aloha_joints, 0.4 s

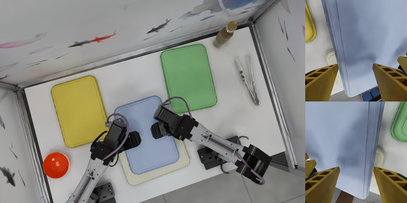R joints 40 82 52 -49 -15 46, 179 -99 94, -2 33 -94, -7 -94 -33, 74. L joints -45 89 58 -48 15 -46, 185 63 93, -4 -32 -95, -1 -95 32, 74. Camera 230 -65 1212, 7 -3 -100, -34 -94 0
[-0.792, 1.551, 1.020, -0.838, 0.266, -0.796, 0.79, 0.701, 1.425, 0.904, -0.848, -0.257, 0.799, 0.79]

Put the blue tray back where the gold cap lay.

[-0.661, 1.777, 1.337, -0.900, 0.402, -0.605, 0.78, 0.542, 1.630, 1.167, -0.879, -0.393, 0.602, 0.78]
